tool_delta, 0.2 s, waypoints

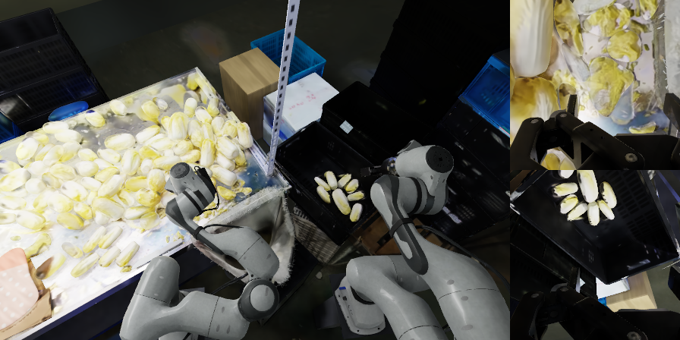R 420 872 534, -5 90 44, -100 -2 -8, 87. L -304 1129 534, -8 99 8, 47 11 -88, 87. Camera 1242, -2 84 53, 100 3 0

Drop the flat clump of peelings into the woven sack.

L482498551492501482500
